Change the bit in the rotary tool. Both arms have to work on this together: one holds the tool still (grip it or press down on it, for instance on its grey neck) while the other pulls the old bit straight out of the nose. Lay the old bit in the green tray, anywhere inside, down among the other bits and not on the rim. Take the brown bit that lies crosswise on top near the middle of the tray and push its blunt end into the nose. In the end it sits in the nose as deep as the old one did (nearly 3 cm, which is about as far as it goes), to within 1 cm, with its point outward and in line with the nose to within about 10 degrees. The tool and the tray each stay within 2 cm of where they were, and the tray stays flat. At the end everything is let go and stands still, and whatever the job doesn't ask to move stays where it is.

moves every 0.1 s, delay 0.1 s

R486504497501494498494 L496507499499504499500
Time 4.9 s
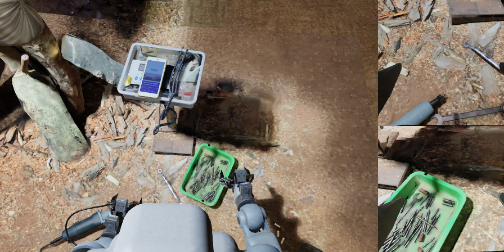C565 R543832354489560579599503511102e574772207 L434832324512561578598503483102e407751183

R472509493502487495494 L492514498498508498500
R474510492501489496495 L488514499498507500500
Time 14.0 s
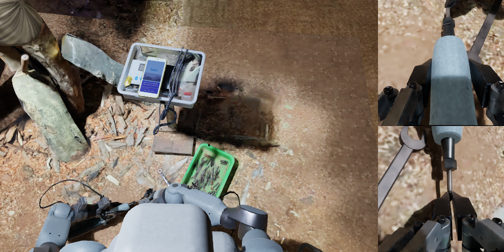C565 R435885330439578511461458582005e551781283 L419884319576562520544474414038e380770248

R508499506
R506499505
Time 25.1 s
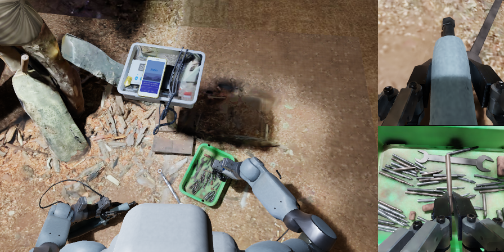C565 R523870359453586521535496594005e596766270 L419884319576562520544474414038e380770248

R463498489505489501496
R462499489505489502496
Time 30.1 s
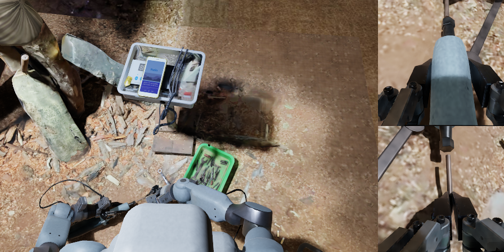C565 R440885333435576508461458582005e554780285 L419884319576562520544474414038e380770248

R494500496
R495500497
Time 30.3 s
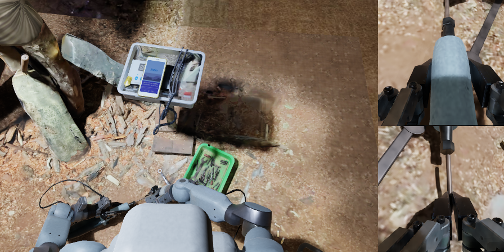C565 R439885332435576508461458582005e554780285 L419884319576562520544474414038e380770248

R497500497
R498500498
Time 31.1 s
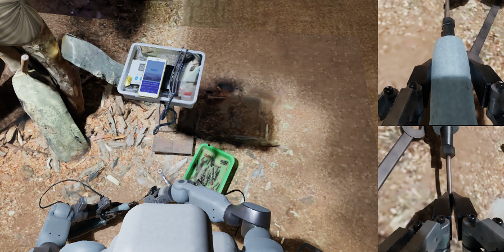C565 R438885332435576508461458582005e553780285 L419884319576562520544474414038e380770248

hold
hold
hold
R500500500
R499500500
R499501500
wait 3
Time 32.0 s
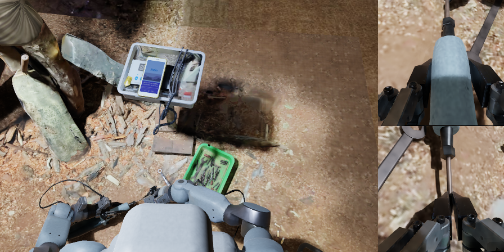C565 R438885332435576508461458582005e553780285 L419884319576562520544474414038e380770248

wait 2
R496500498
R493500497
R491500495
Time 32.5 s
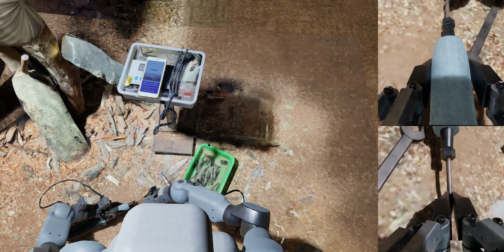C565 R438885331435576508461458582005e553780285 L419884319576562520544474414038e380770248

R492500496
R494500497
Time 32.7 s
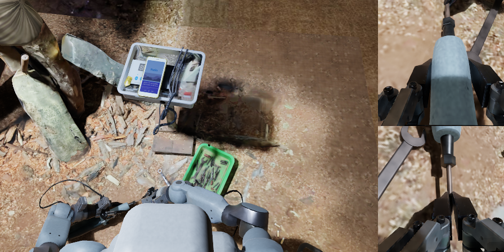C565 R435885330435576508461458582005e551780285 L419884319576562520544474414038e380770248

R494500497
R494500497
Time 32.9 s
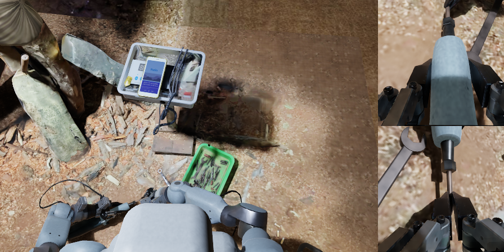C565 R434885330435576508461458582005e550781285 L419884319576562520544474414038e380770248

R494500497
R496500498
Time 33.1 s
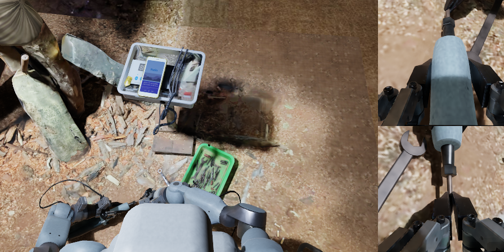C565 R433884329435576508461458582005e549781284 L419884319576562520544474414038e380770248

R497500499e499498506
R498500499e499497506
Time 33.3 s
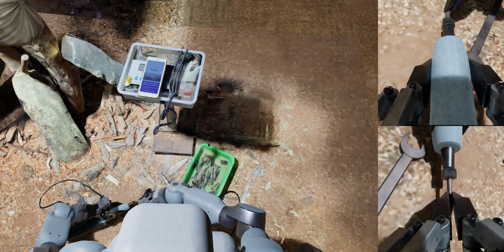C565 R432885329435576508461458582005e549781285 L418884319576562520544474414038e380770248

R498500499
R498500499
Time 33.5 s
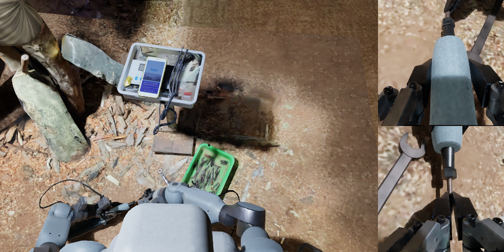C565 R432885329436576508461458582005e549780286 L418884319576562520544474414038e380770248

R498500498
R498499498
R498499498
R498499499
R498500499
R499500499
R499499499
R498499498
R499499498
R499499499
R499499499500499500522 L500500500500500500524
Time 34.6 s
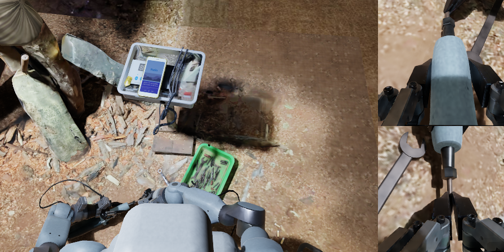C565 R432885329436576508461458582005e549780286 L418884319576562520544474414038e380770248

R499499499500499500522 L500500500500499500524
R499499499500500500518 L501500500500499500520
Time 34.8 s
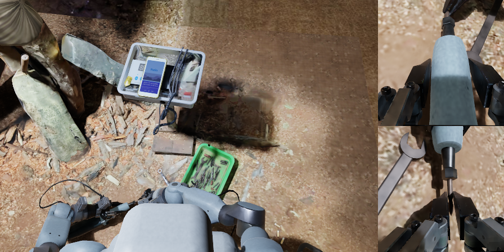C565 R432885328436576508461458582014e549780286 L418884319576562520544474414049e380770248

R500500501500500500506 L501500500500500500505
hold
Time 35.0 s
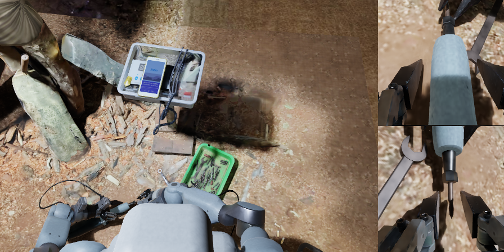C565 R431884328435576508460458582025e549780286 L418884319576562520544474414061e380770248

R501501501
hold
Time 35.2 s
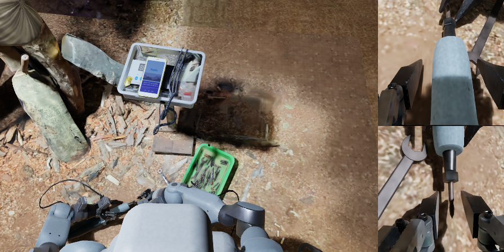C565 R431885328435576508460458582026e549780286 L418884319576562520544474414061e380770248

hold
R511488500 L492488497
R521476500 L484475495
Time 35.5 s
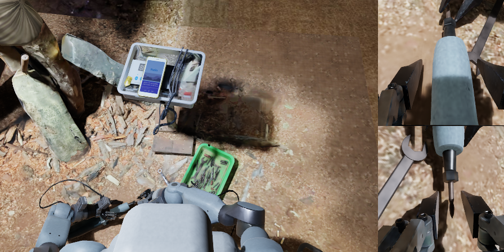C565 R432884328435576507460458582026e550780286 L418884319576562520544474414061e379769247

R526469505 L482466496
R522466508 L488463497
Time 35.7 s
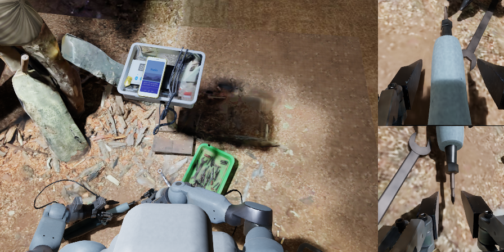C565 R437880328436577507460459582026e557779286 L414878318575563520545474415061e375766244

R522467511 L494462497
R524468512 L496462498
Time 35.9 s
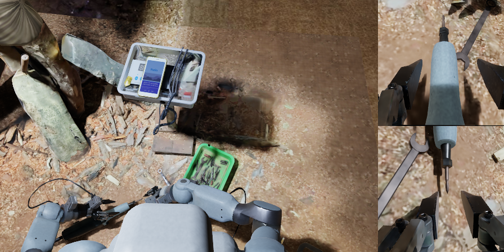C565 R442874329436576507460459582026e564777286 L412871317575563520545474415061e371761240

R514480508 L500476500
R503491504 L501491500
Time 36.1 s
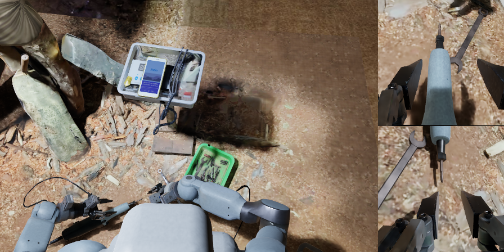C565 R447868331436576507460458582026e569775287 L410864317575563520545474414061e368756238

R498498499 L502499499
hold
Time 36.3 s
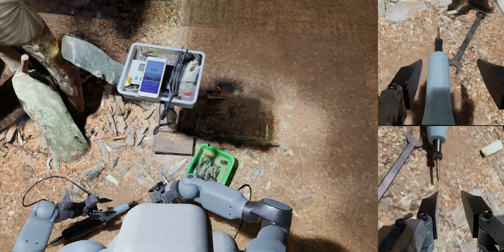C565 R447867332435576508460458582026e570775287 L411863317576562520544474414061e367755237

hold
hold
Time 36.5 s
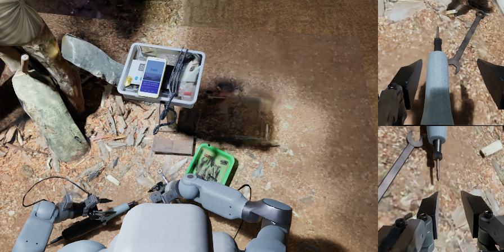C565 R447867332435576508460458582026e570775287 L411863317576562520544474414061e367755237

hold
hold
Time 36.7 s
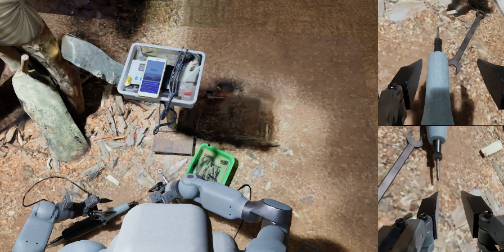C565 R447867332435576508460458582026e570775287 L411863317576562520544474414061e367755237

hold
hold
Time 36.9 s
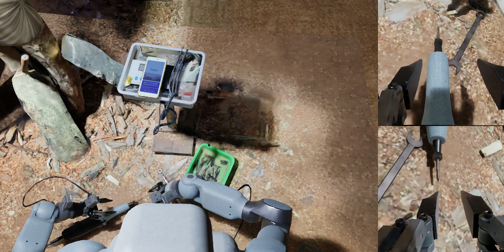C565 R447867332435576508460458582026e570775287 L411863317576562520544474414061e367755237

hold
hold
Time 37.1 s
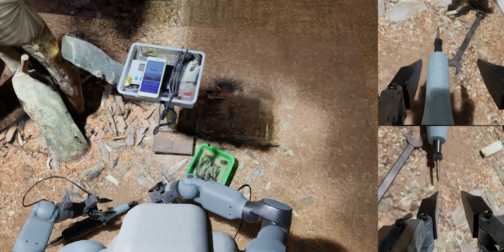C565 R447867332435576508460458582026e570775287 L411863317576562520544474414061e367755237

hold
hold
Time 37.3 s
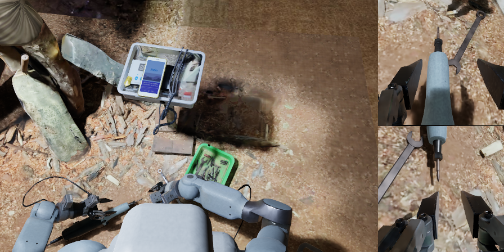C565 R447867332435576508460458582026e570775287 L411863317576562520544474414061e367755237

hold
hold
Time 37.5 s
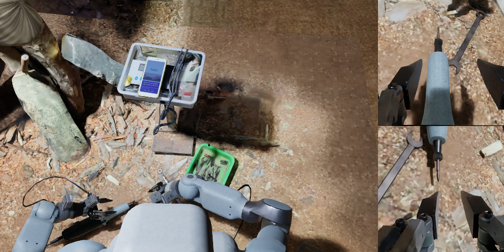C565 R447867332435576508460458582026e570775287 L411863317576562520544474414061e367755237

done
